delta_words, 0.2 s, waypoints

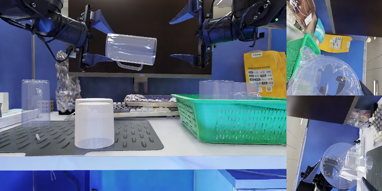R 82 -137 494, -81 1 59, 8 99 9, 87. L -92 -116 509, 70 14 70, 8 -99 13, 72. Camera 119, 0 4 100, 100 -1 0

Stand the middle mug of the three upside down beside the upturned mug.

R right 18 up 5 near 17 tipaway 3 ccw 3 tipright 10 open 1 L left 21 down 10 away 7 tipnear 1 tipleft 11 close 20
